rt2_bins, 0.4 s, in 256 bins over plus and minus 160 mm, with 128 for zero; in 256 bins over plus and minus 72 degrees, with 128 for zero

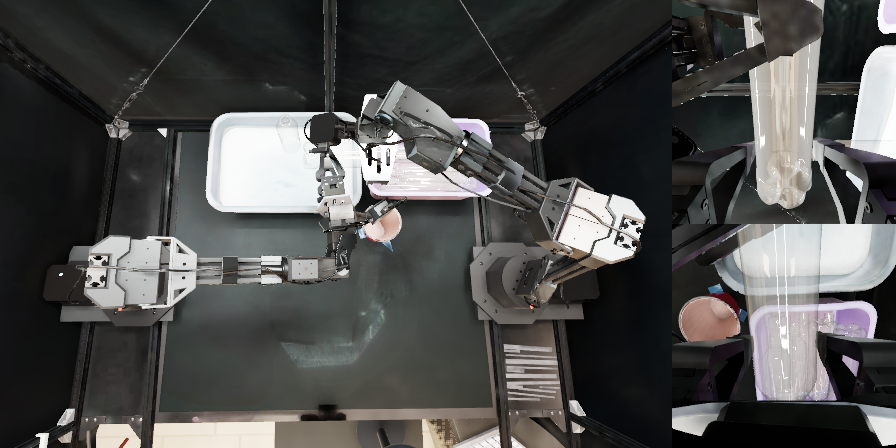R 243 -90 255, 8 -1 -100, 100 -2 8, 49. L 241 4 263, 100 5 0, 0 1 -100, 50. Camera -2 0 857, 18 -3 -98, 0 -100 3

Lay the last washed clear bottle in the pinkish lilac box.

0 128 128 128 128 128 128 158 128 128 128 128 128 128 1
